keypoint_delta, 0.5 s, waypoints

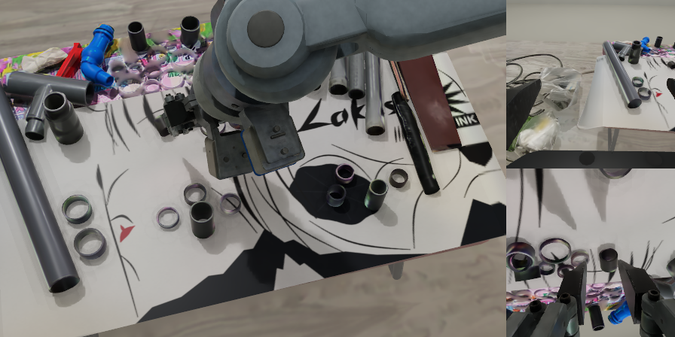R -81 656 417, -35 89 31, -88 -19 -43, 29. L -247 489 64, -29 30 91, 95 -2 31, 101. Camera 705, 0 88 48, 100 0 0

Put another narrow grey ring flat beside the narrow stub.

R487501504491493509501497508
